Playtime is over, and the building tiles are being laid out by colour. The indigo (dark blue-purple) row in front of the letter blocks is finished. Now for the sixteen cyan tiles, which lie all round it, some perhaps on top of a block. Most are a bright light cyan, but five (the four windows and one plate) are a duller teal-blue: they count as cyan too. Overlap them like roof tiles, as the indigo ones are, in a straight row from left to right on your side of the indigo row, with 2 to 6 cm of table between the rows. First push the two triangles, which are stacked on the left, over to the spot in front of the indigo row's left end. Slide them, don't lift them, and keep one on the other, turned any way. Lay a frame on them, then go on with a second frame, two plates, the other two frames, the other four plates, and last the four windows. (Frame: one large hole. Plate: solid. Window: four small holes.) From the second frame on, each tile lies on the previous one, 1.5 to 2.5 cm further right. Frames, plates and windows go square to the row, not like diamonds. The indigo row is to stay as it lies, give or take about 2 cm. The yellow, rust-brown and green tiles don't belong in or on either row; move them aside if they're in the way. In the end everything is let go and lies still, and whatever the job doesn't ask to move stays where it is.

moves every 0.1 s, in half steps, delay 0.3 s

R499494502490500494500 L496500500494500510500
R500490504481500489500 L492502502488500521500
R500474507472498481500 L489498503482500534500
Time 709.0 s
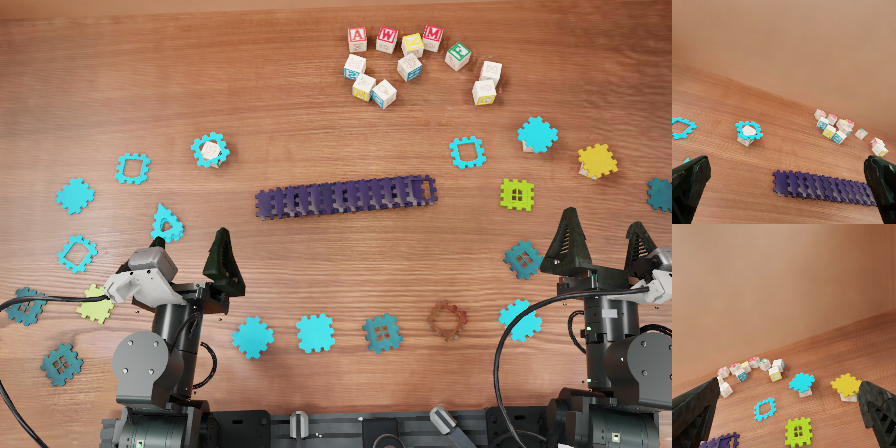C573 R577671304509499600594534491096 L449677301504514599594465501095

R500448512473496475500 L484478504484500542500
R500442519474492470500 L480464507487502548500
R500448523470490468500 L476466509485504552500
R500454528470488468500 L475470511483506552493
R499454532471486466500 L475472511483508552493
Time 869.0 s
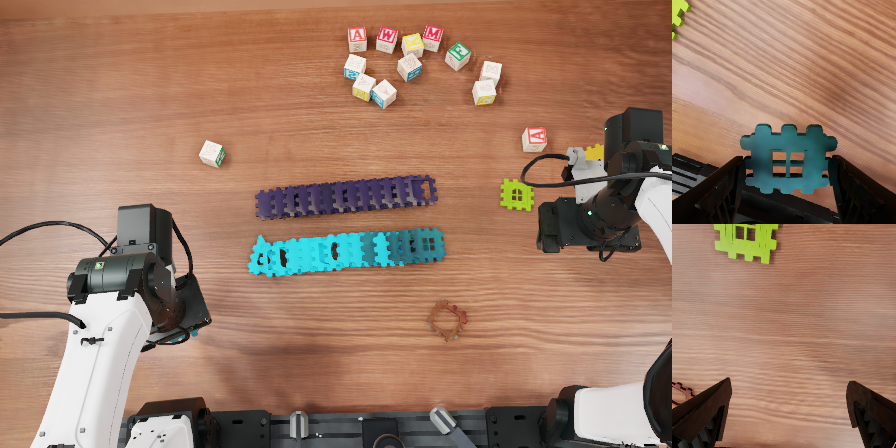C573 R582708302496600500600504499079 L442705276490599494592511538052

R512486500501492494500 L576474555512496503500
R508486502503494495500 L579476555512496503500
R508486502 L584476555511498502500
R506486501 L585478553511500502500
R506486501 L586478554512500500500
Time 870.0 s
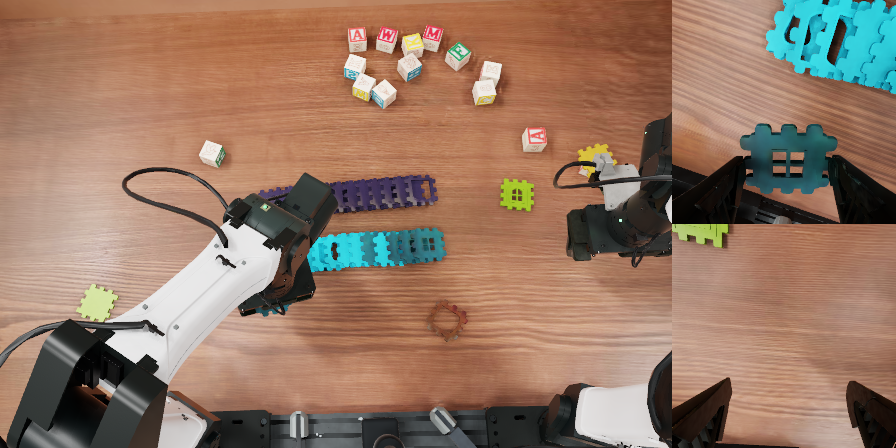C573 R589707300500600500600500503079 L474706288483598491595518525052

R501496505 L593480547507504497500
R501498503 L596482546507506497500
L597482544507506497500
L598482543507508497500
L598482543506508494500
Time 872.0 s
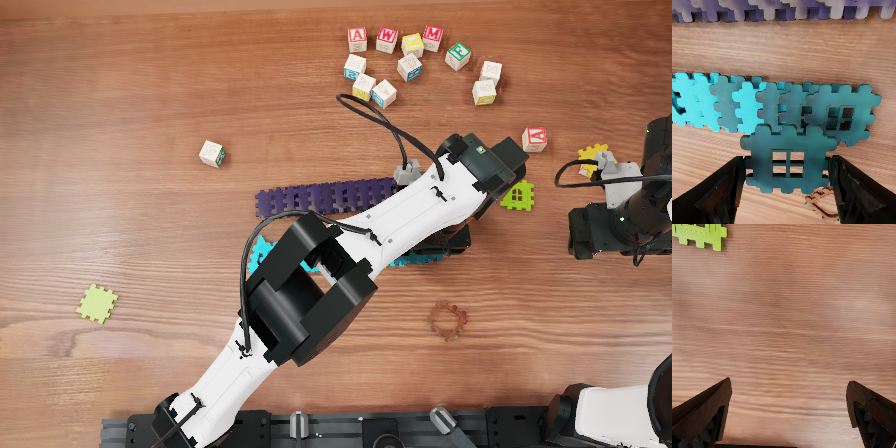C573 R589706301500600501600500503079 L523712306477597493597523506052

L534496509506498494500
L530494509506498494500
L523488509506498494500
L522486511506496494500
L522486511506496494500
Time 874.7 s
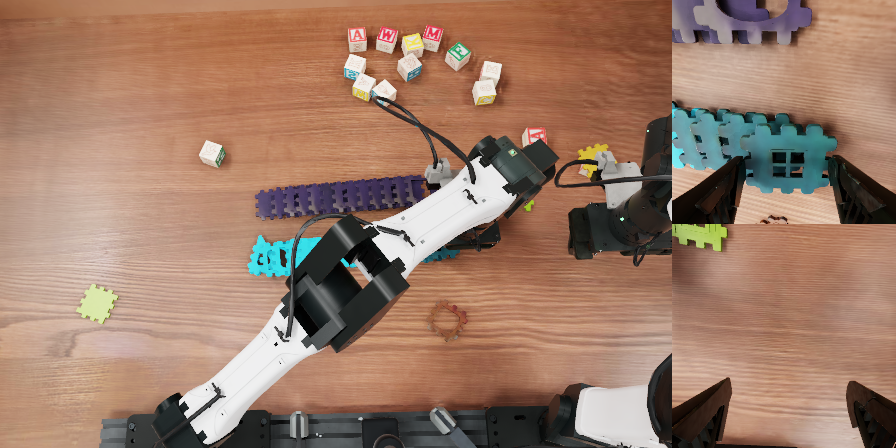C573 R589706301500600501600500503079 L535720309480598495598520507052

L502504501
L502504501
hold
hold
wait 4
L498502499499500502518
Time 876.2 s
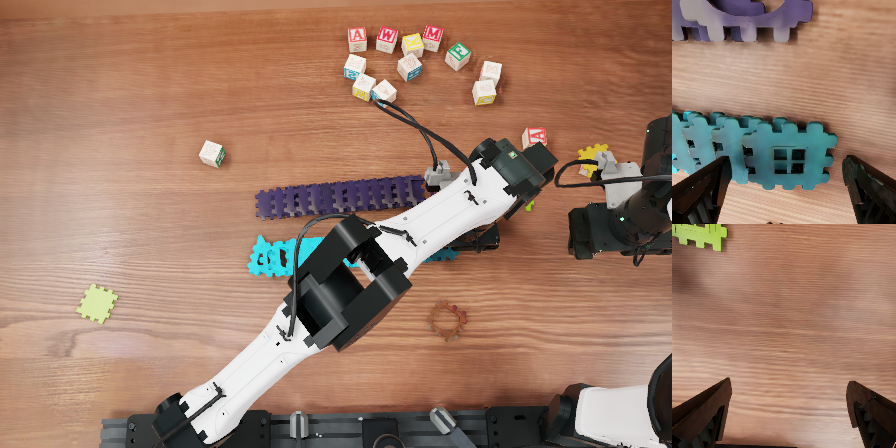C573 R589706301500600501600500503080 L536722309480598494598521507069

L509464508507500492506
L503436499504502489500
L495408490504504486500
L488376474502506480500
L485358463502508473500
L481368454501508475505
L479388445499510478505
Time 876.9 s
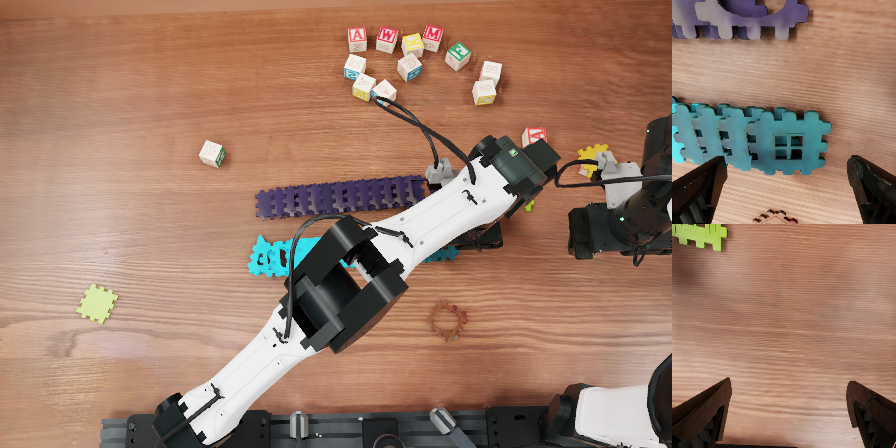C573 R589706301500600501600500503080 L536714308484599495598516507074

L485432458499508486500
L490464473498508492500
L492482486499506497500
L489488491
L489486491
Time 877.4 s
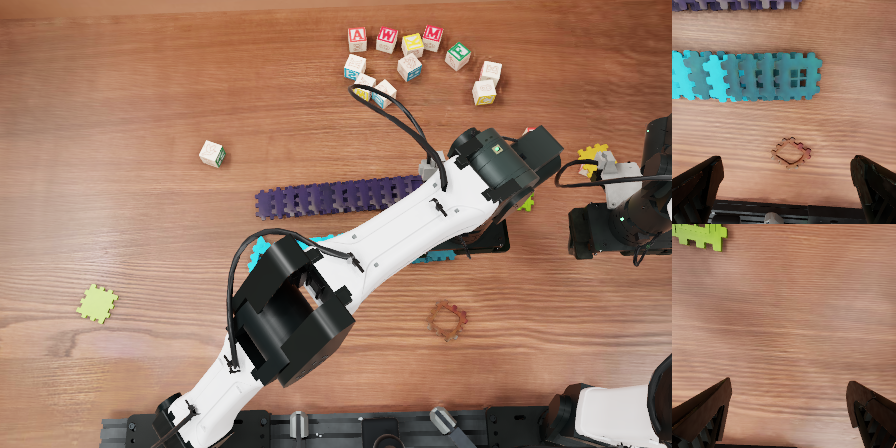C573 R589706301500600501600500503080 L534696301496600496600504505079

L489486491
L494484494
L497482498
L498486499
L498496499
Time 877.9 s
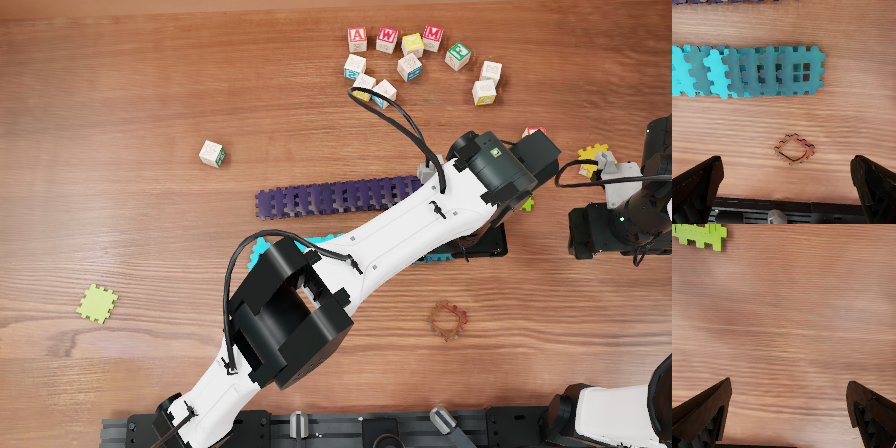C573 R589706301500600501600500503080 L533696300495600496600505503079

hold
hold
hold
hold
hold
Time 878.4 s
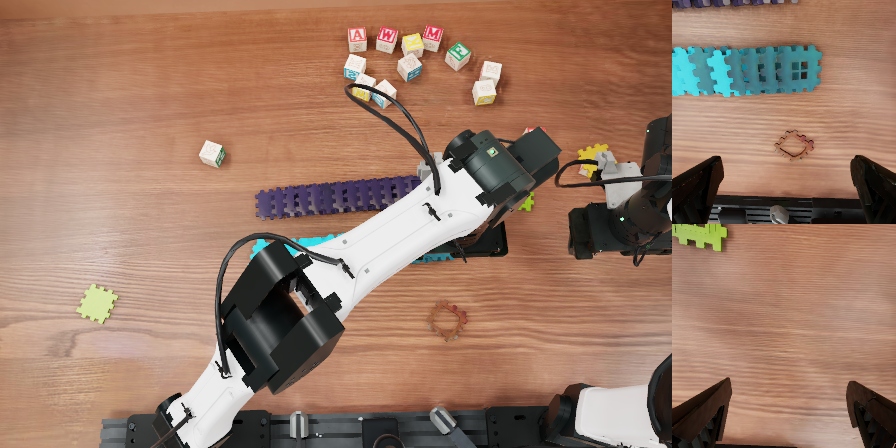C573 R589706301500600501600500503080 L532694300496600496600504502079

hold
hold
hold
hold
hold
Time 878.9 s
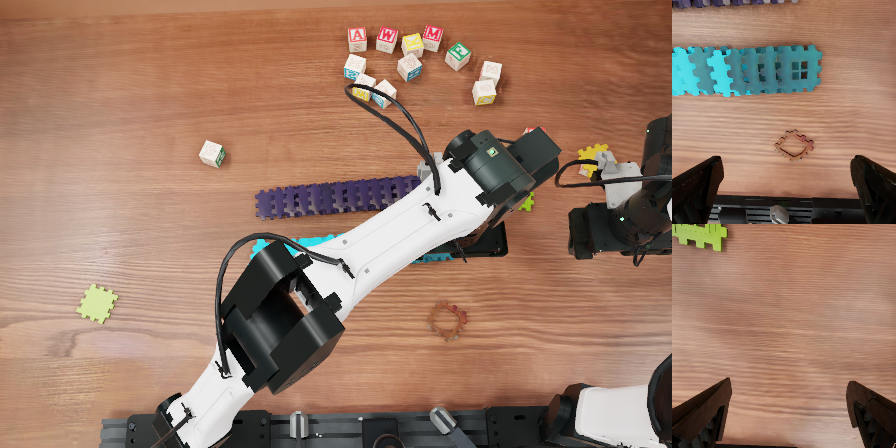C573 R589706301500600501600500503080 L532694300496600496600504502079

hold
hold
hold
hold
hold
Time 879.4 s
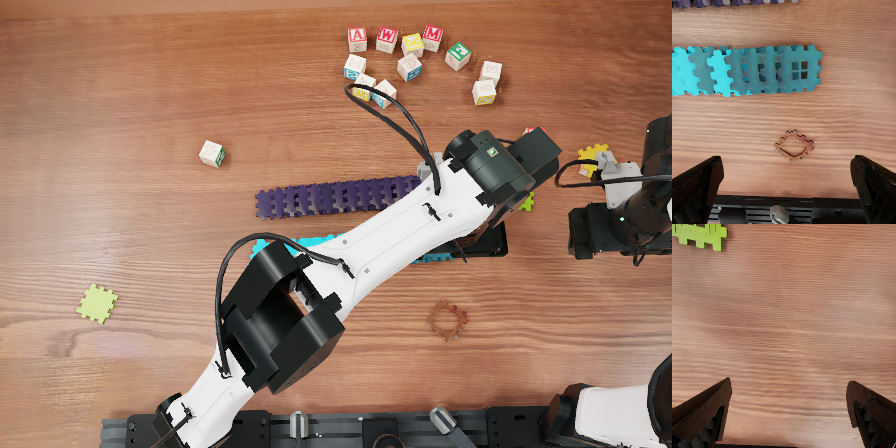C573 R589706301500600501600500503080 L532694300496600496600504502079

done
